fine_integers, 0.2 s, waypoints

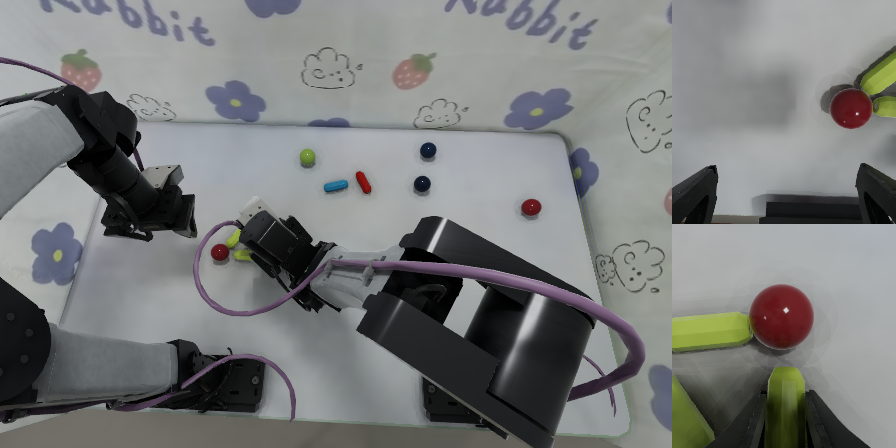R 258 158 19, 48 52 -70, 74 -67 2, 19. L 230 308 102, -22 -3 -98, 10 -99 1, 74. Camera 79 3 606, 33 3 -94, 4 -100 -2
25776,15803,1939,-24209,-10866,-10178,1864,22961,30835,10224,31017,1558,-3443,7360

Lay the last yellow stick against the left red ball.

25779,15808,1937,-24214,-10834,-10174,559,22989,30750,10244,31014,1653,-3413,7338
